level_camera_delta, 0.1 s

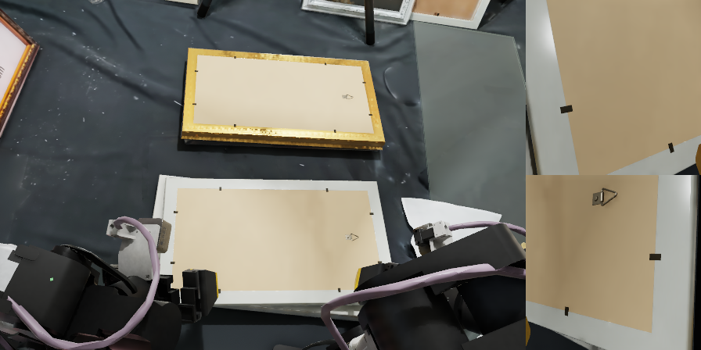R 258 662 219, -49 75 45, 85 51 8, 94. L -50 672 216, 47 71 53, 87 -46 -16, 94. Camera 730, 10 86 51, 99 -11 0

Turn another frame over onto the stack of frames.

R496501500499497500500 L502499499499500498500
